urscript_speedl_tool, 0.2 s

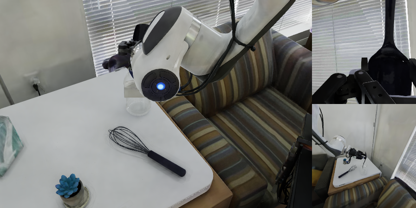R -42 425 706, -14 31 94, -99 -10 -12, 52. Camera 683, 0 69 73, 100 0 0

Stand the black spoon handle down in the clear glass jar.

speedl(in_tool([0.098, -0.012, 0.028, -0.01, 0.03, 0.02]), a=5)
rq_move(221)
